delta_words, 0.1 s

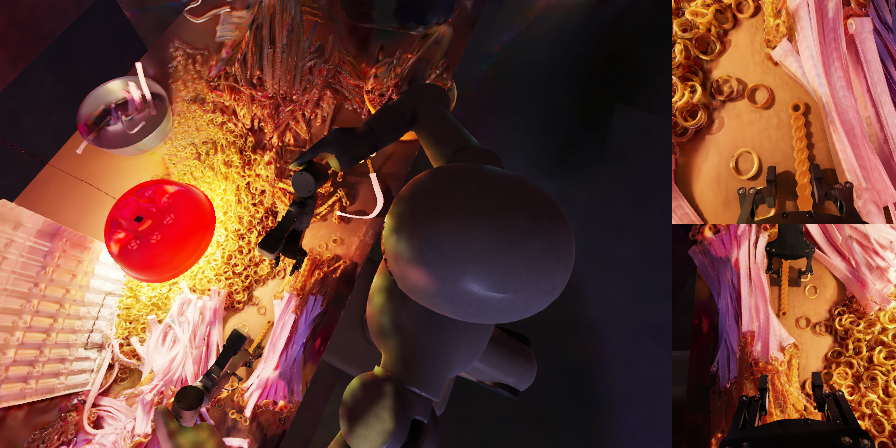R -133 844 189, -30 74 -61, -90 0 44, 40. L -241 999 -1, 32 79 53, 85 1 -53, 33. Camera 1014, 0 94 34, 100 0 0

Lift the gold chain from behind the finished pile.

R right 0 tipaway 0 close 1 L down 1 tipaway 0 close 1
